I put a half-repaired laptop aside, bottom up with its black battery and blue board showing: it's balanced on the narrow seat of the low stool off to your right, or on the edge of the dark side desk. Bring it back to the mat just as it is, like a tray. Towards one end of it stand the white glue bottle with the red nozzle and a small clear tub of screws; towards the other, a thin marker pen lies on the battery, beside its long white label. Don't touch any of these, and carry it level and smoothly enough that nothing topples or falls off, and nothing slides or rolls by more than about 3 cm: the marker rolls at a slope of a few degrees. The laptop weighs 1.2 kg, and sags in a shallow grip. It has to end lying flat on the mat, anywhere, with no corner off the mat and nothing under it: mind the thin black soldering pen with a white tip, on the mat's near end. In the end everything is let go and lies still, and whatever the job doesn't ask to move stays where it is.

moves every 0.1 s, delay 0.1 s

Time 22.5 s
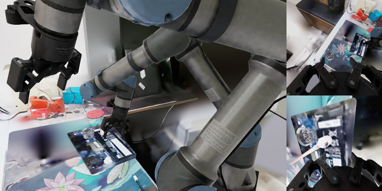C522 R463648475472595486584531545086 L445546360459588524551500586087

R491495494
R492496493
R492496494
R494497495
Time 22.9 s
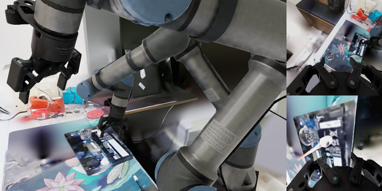C522 R459646473472595486583531545086 L445546360459588524551500586087

R495498496
R497498497
R500497499
R502495500
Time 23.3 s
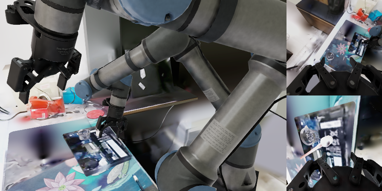C522 R458645472472595486583531545086 L445546360459588524551500586087

R505488502
R508482504
R512473506
R514467507
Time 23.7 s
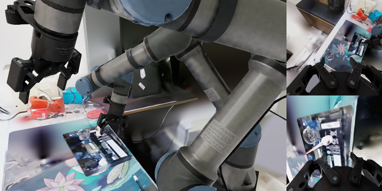C522 R461640473472595486583531546086 L445546360459588524551500586087

R513468506
R510473505
R506486502
R503493501
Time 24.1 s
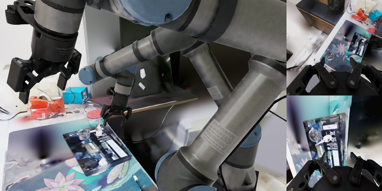C522 R464631475472595486583531546086 L445546360459588524551500586087

hold
hold
hold
hold
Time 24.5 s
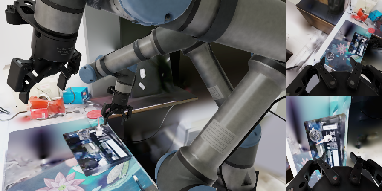C522 R465630475472595486583531546086 L445546360459588524551500586087

hold
hold
hold
hold
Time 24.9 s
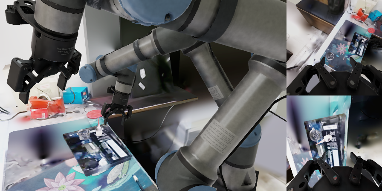C522 R465630475472595486583531546086 L445546360459588524551500586087

hold
hold
hold
hold
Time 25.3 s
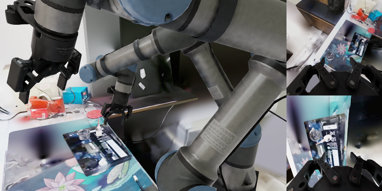C522 R465630475472595486583531546086 L445546360459588524551500586087

done
